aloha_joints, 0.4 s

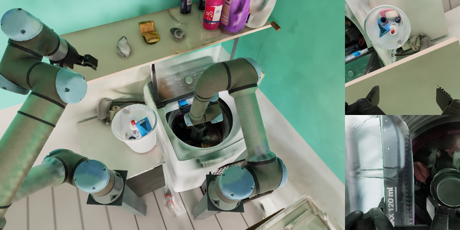R joints -71 -150 -112 15 93 -96, 630 -191 -562, 36 17 -92, -83 -40 -40, 64. L joints 71 -127 113 -103 -82 -15, 369 331 65, 47 0 -88, 1 100 0, 88. Camera -175 -47 603, 53 3 -85, 5 -100 -1
[1.247, -2.218, 1.969, -1.799, -1.431, -0.266, 1.00, -1.245, -2.624, -1.946, 0.267, 1.623, -1.674, 0.73]

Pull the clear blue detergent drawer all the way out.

[1.247, -2.218, 1.969, -1.799, -1.431, -0.266, 1.00, -1.249, -2.620, -1.977, 0.295, 1.625, -1.678, 0.73]
